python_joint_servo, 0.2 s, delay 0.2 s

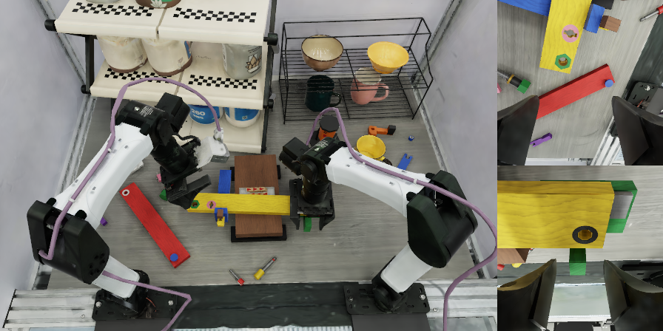R joints 40 91 66 -66 1 44, 171 -128 91, 0 -1 -100, -5 -100 1, 52. L joints -23 86 83 -80 21 51, 224 170 188, -4 -38 -92, -96 -24 14, 81. Camera -193 21 953, 53 0 -85, -2 -100 -1
right.servo_j([0.699, 1.592, 1.148, -1.147, 0.024, 0.762])
right.gripper.move(0.052)
left.servo_j([-0.407, 1.502, 1.451, -1.391, 0.371, 0.884])
left.gripper.move(0.081)

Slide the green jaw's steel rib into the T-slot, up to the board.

left.servo_j([-0.412, 1.476, 1.169, -1.078, 0.441, 1.190])
